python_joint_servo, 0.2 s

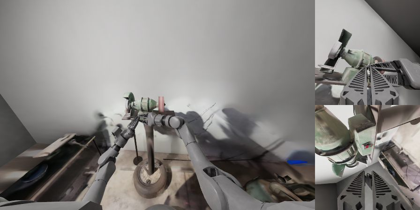R joints -49 7 -10 -81 123 -29 -47, 536 174 80, 53 81 -25, -47 3 -88, 24. L joints 64 5 -10 -64 -36 -22 -56, 527 190 84, 79 -45 41, -58 -77 27, 10. Base. Camera -111 23 490, 91 1 -41, 0 -100 0
right.servo_j([-0.852, 0.125, -0.169, -1.414, 2.147, -0.501, -0.817])
right.gripper.move(0.024)
left.servo_j([1.125, 0.084, -0.173, -1.121, -0.620, -0.392, -0.985])
left.gripper.move(0.010)
base.move(0.000, 0.000, 0.000)

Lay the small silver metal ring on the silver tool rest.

right.servo_j([-0.854, 0.103, -0.173, -1.435, 2.133, -0.520, -0.809])
right.gripper.move(0.026)
left.servo_j([1.148, 0.091, -0.181, -1.162, -0.624, -0.373, -0.983])
left.gripper.move(0.007)
base.move(0.000, 0.000, -0.001)
